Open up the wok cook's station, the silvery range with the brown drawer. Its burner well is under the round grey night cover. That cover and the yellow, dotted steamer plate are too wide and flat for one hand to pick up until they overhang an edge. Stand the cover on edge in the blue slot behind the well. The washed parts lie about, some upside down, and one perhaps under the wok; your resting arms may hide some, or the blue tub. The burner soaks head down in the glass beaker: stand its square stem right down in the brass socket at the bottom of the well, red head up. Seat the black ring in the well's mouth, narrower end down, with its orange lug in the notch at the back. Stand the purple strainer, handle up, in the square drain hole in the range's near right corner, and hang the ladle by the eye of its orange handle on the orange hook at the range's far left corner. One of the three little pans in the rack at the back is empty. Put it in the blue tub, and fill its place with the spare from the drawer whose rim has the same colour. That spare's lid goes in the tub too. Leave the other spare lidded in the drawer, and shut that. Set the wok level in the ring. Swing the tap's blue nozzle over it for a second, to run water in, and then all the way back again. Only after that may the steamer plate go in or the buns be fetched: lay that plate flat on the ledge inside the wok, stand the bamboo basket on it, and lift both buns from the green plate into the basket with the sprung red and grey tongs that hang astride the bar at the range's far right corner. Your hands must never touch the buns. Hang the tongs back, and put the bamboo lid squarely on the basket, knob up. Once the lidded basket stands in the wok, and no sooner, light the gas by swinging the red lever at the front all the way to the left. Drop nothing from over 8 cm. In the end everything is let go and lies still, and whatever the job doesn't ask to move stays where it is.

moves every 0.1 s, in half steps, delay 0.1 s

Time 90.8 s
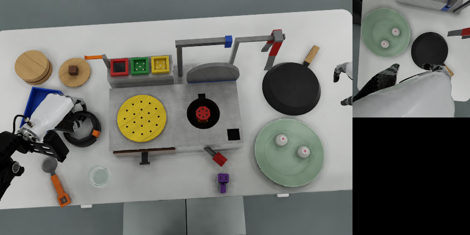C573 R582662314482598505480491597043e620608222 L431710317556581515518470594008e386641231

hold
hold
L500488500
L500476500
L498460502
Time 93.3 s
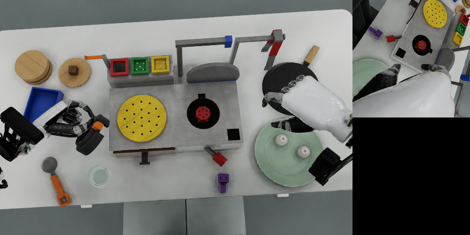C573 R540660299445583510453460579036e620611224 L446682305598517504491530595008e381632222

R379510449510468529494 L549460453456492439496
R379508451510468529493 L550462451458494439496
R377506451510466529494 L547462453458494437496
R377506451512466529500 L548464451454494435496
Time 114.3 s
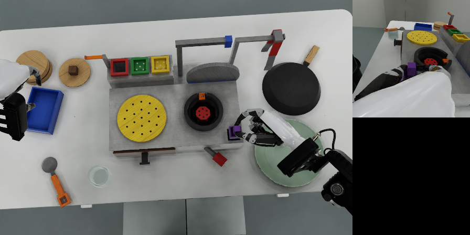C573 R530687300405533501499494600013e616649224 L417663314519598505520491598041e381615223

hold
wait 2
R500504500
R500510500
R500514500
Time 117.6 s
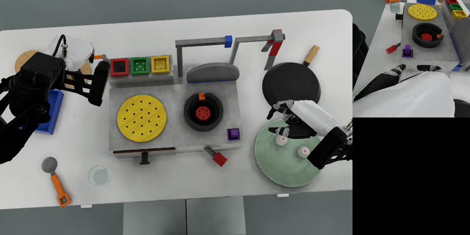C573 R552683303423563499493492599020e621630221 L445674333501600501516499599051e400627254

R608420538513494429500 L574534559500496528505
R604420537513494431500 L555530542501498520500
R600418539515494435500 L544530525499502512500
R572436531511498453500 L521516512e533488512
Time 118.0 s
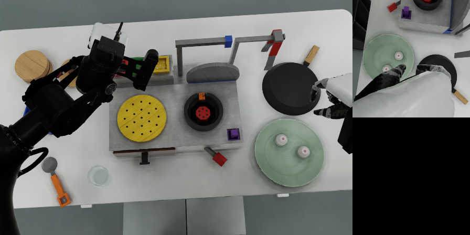C573 R574670309464593501483492598020e622616220 L457681343485599500514502599053e420626267

R544454523508498470500 L510504503e512480505
R517476511505498486500 L500494504
R500488506 L498496502
R498496502
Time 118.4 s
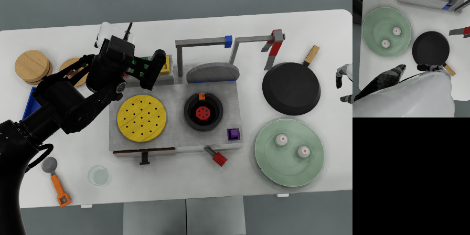C573 R582662313482598505480492598020e621615221 L460683344483599500515502599053e423624268

R498496502
R498496502
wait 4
L502510500
L502518500
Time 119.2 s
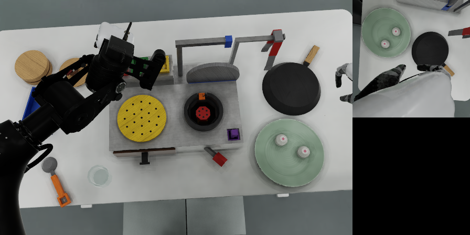C573 R582662313482598505480491598020e621615221 L459682344483599500514502599054e423624268

L502530498
L502536496
L502536496
L502532496e508500503
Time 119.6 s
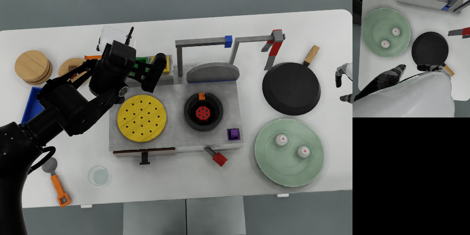C573 R582662313482598505480491598020e621615221 L460688344483599501514502599054e424626268

L502522496e506494502
L500508500
L502502502498500500460
L502502500498500500460
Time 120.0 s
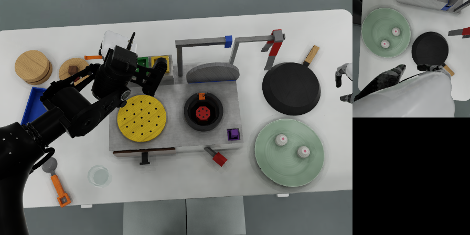C573 R582662313482598505480491598020e621615221 L460691344484599500514502599046e425626269

L502502498500500500460
L500502498500500500460
L500502498500500500460
L500492500
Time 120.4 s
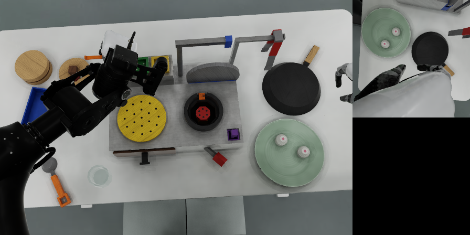C573 R582662313482598505480491598020e621615221 L460691344484599500514502599046e425625269

L500480500
L500466500
L502458500
L502466500
L500472502e500470500
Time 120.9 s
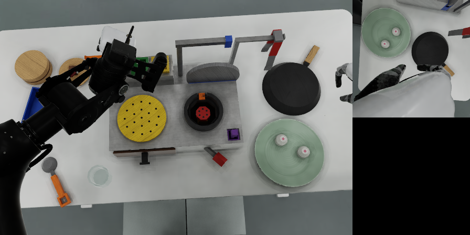C573 R582662313482598505480491598020e621615221 L460684344484599499514503599046e424622269

L498486500e500476500
L498488506
L500496502
hold
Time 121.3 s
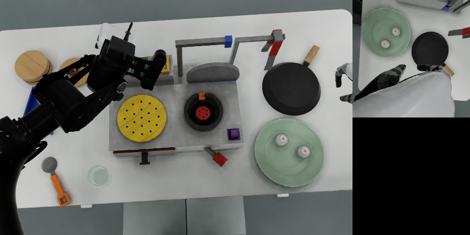C573 R582662313482598505480491598020e621615221 L460683344484599500514503599046e424619269

hold
L508490507
L513484513500502500490
L518464499494512494490
L519448483491520487490
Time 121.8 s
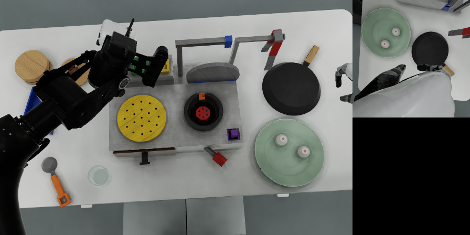C573 R582662313482598505480491598020e621615221 L463680344485599498518505598046e423617268

L481444461489524483490
L448452440487526481490e405442451
L402482445491514487490e398456439
L381502456497506492490
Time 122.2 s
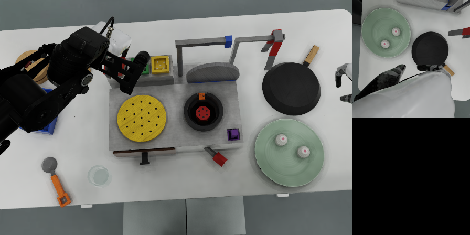C573 R582662313482598505480491598020e621615221 L456672334496600491536510593046e410610261

L375532459496500498490
L378548463498496504490
L384558464502496506490
L388560464504498506490
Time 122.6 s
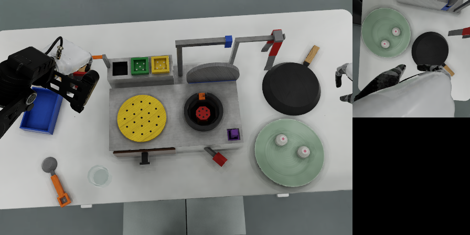C573 R582662313482598505480491598020e621615221 L432680327495600492536510593046e396609249

L387566460505502508490
L387570456507504511490
L395570453509512511490
L403568451513518511490
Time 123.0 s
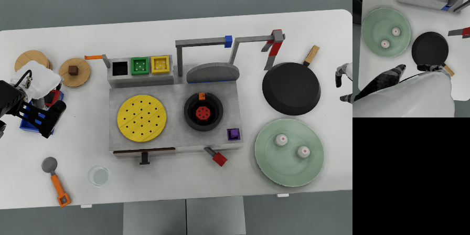C573 R582662313482598505480491598020e621615221 L413691321489599498540506591046e388612240

L433562459511514509490
L456558467506510504490
L481546485502506502490
L491538491
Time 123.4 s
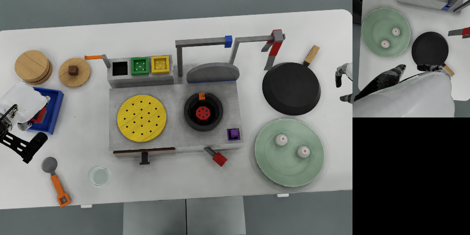C573 R582662313482598505480491598020e621615221 L401703314484598507549502587046e385615234

L502524498
L500516498
L500508498500500500516
L500504498500500500516
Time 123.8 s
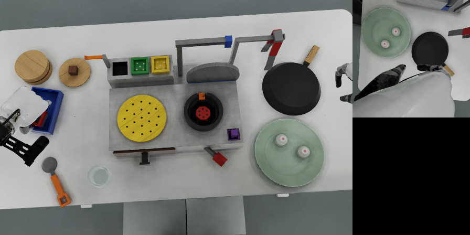C573 R582662313482598505480491598020e621615221 L401706314484598507549502587046e385616235

L500504498500502500515
L500502498500502500505
hold
hold
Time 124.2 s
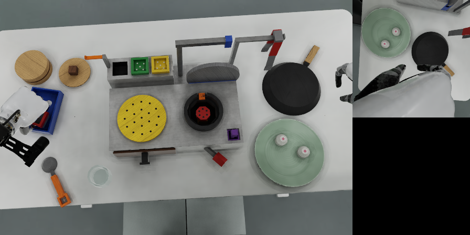C573 R582662313482598505480491598020e621615221 L401706314484598507550502587051e385616234

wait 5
L500490500
L502480500
L508462499
L514452497500502500500
L539458481500514498496
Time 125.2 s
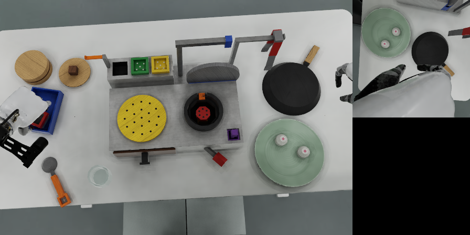C573 R582662313482598505480491598020e621615221 L403701312484599506551503586051e384614232

L563466464498524496500
L582476448496532496500
L590480444498536496500
L602484443498542496495
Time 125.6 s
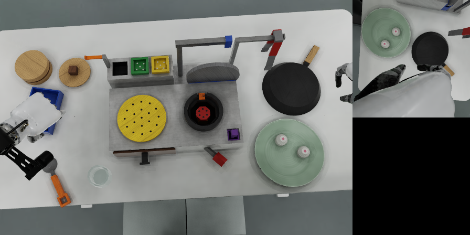C573 R582662313482598505480491598020e621615221 L416697304487599507566503575051e383611228

L606484445498544496495
L610484448498546494493
L613486454499550492500
L619492462499552492494
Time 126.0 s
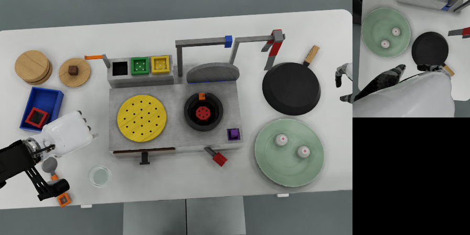C573 R582662313482598505480491598020e621615221 L438694292493599508587502550043e384610229

L622498468500554494500
L624510477498554494500
L621520484497552492500
L597532495496540494500
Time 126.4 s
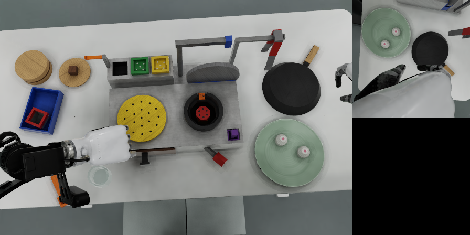C573 R582662313482598505480491598020e621615221 L462695286501600508599498515038e389613241

L574540497498528496500
L540542499498514498500
L516540497
L504528500
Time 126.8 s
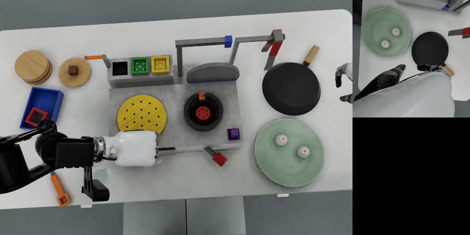C573 R582662313482598505480491598020e621615221 L474704286505600506600495498038e397619252

L504520498
L502510500500500500474
L500504500500500500474
L502500502500500500492
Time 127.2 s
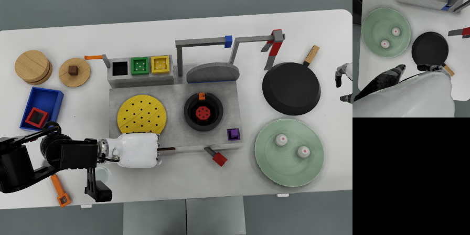C573 R582662313482598505480491598020e621615221 L474706285505600506600495498016e398621253

hold
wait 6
L503498488
L504498476
L505500458
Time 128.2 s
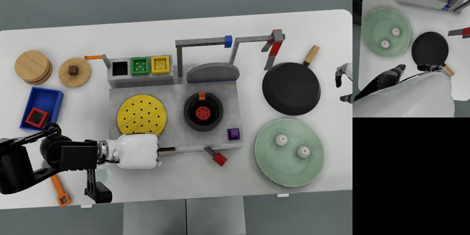C573 R582662313482598505480491598021e621615221 L474706283505600506600496498016e397621252

L506500446
L506498438
L506498436
L506498436e493486491
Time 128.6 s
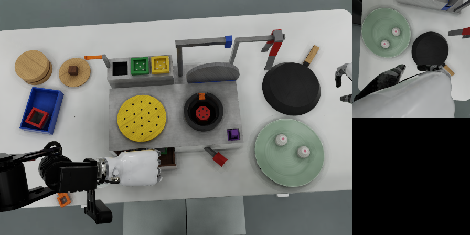C573 R582662313482598505480491598021e621615221 L475706272504600506600496498016e394620249

L506498436e496484494
L505498450
L505498460
L504500470
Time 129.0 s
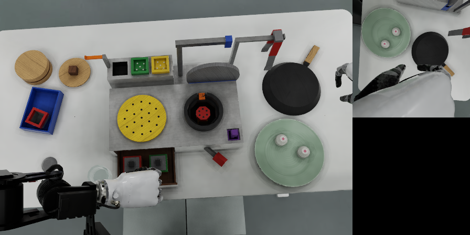C573 R582662313482598505480491598021e621615221 L475706262505600506600496498016e393618248

L504500476
L503498482e506488506
L503498486e509486511
L503498490500502498522
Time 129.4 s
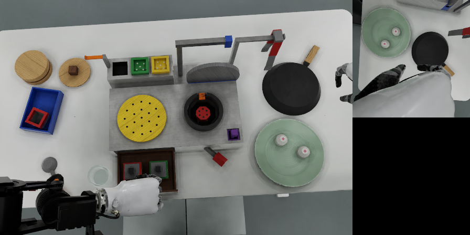C573 R582662313482598505480491598021e621615221 L475706260505600507600495499016e393618248

L503498490498504498522
L502500494498502500512
hold
hold
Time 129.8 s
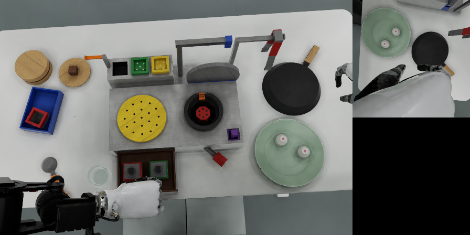C573 R582662313482598505480491598021e621615221 L476706258505600506600495498028e393617248

hold
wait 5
L500490500
L500478500
L496464502500498500500
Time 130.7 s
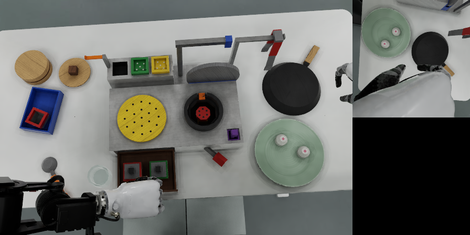C573 R582662313482598505480491598021e621615221 L476704258505600505600495498028e393615247

L492456505
L470452528500482498500
L450450549498468496500
L429450569496454494500e465460423
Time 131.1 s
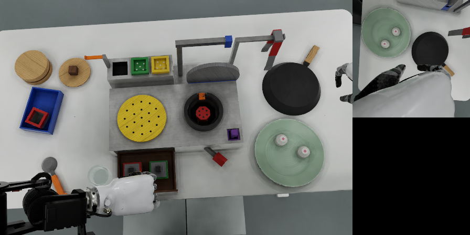C573 R582662313482598505480491598021e621615221 L471695262507600504599493509028e389610240

L418450580496448494500
L414450584496446494500
L416450582496446494500
L414450582496446494500
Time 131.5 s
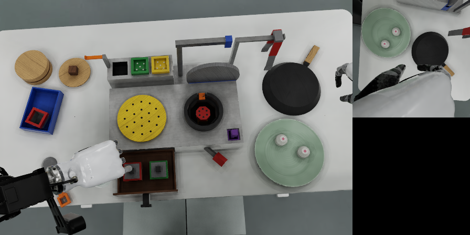C573 R582662313482598505480491598021e621615221 L455685278511599502588490546028e384604226

L414450582496446494500
L414450582496446494500
L414448580496448494500
L416448580494448494500
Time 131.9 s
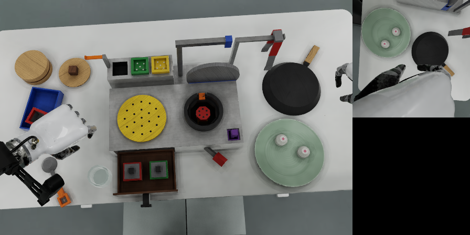C573 R582662313482598505480491598021e621615221 L438675294515599502563489577028e382603220

L420450579494448494500
L424452577496450496500
L427454573496452496500
L446466554496466496500
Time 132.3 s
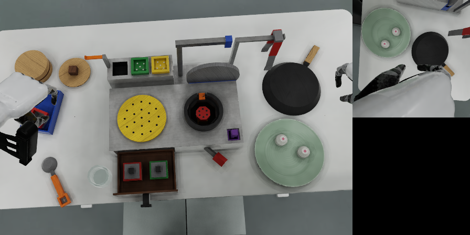C573 R582662313482598505480491598021e621615221 L421666310518598504530490595028e383602220

L465478536498478498500
L485490517500490500500
L496496506
hold
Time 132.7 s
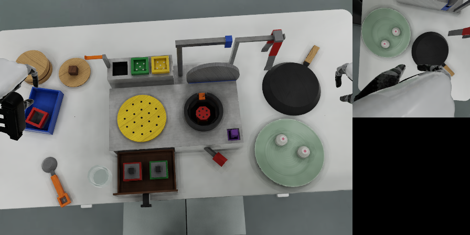C573 R582662313482598505480491598021e621615221 L417663314518598505520491597028e384601223

hold
L517512487498514500496
L534522474498526500500
L555542454494540502500
L570552441492552501500
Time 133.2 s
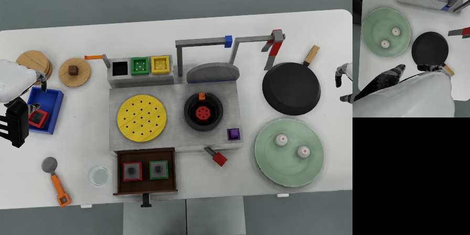C573 R582662313482598505480491598021e621615221 L422665311518598503534491594028e384601223

L579558435492558501500
L581560433492560501500
L583560432492560501500
L583560432492560501500
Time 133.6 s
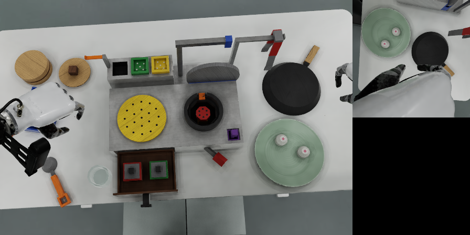C573 R582662313482598505480491598021e621615221 L438676299516598491569495572028e385603228

L583560432492562501500
L585560432492562501500
L581558435492558503500
L577554437492556503500
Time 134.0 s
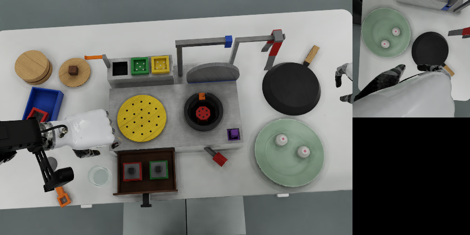C573 R582662313482598505480491598021e621615221 L457689284507598481595499531028e391605241

L557540454494542502500
L538528469494526500500
L517514485496512500500
L505506492
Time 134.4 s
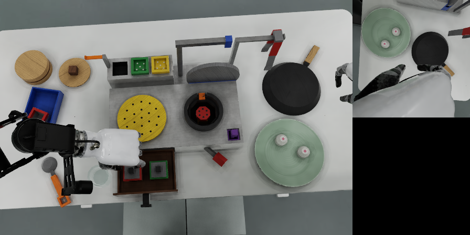C573 R582662313482598505480491598021e621615221 L465694277502597477600501510028e396608250

hold
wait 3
L500510498
L500518498
L500528498
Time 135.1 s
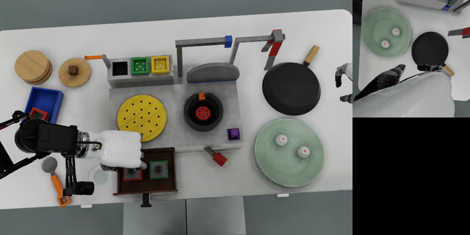C573 R582662313482598505480491598021e621615221 L465696277502597477600500509028e397610251

L500534496
L500532496
L500526496
L500518498e511498511
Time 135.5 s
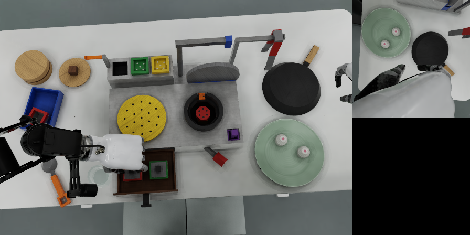C573 R582662313482598505480491598021e621615221 L465702277502597477600500509028e398612252

L500512500e511494509
L502502504502500502473
L502500504502500500473
L500500500502500500492
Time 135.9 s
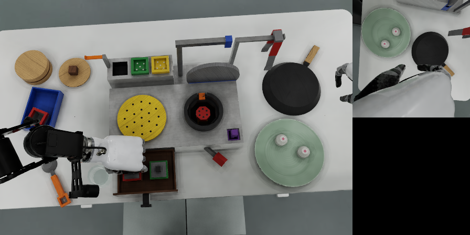C573 R582662313482598505480491598021e621615221 L466703277501597477600501510012e399612253

L500500500500500500492
L500500500500500500492
L500492502
L500484500
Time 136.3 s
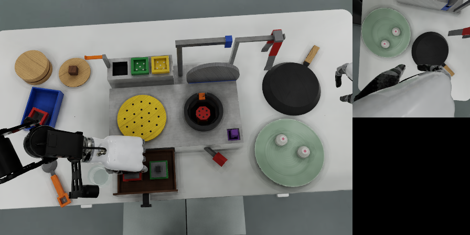C573 R582662313482598505480491598021e621615221 L465703276501597477600501509012e399611253

L500474502
L500470502
L500474502
L500482502
